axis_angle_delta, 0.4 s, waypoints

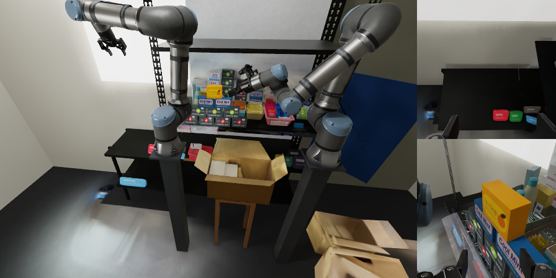R 236 90 245, 42 75 -51, 88 -48 0, 63. L 382 770 413, 47 -4 -88, -3 -100 3, 87. Camera -798 95 629, 83 9 -56, 10 -99 0

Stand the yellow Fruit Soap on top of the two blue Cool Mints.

right position: -9.0 -0.9 -2.2; rotation: 0.10 -0.07 -0.99 27.4; gripper: 8.8
left position: 0.0 0.0 0.0; rotation: 0.77 -0.05 -0.63 0.4; gripper: 8.7
